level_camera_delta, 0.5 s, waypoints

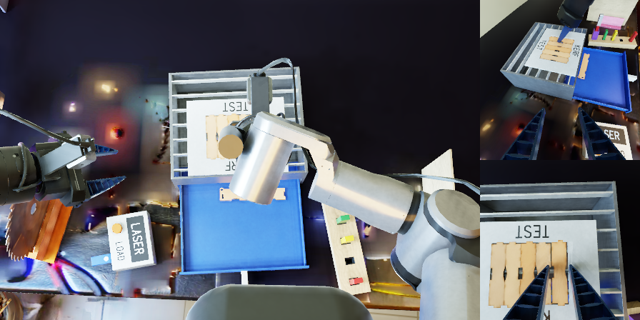R 33 1025 317, -2 90 43, 100 0 5, 27. L -220 955 234, 75 60 26, 32 0 -95, 45. Camera 1142, 0 97 25, 100 0 0

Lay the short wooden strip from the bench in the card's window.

R516490501500500500485 L500500500500500500501
